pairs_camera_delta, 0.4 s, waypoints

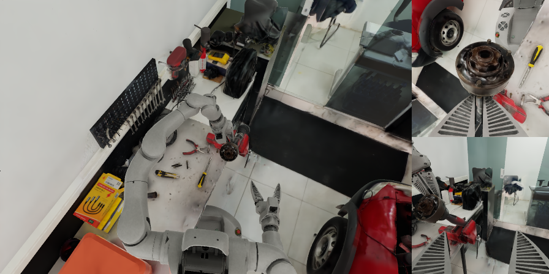R 288 231 1232, 9 -63 77, 99 9 -4, 119. L 128 20 1361, 35 46 82, -94 18 30, 11. Camera 1562, 2 -50 -86

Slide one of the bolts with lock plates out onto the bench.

R: grip=-1 | L: position x=+8 y=-6 z=+47 rotation rx=-7.1 ry=+4.5 rz=-24.7 grip=-10
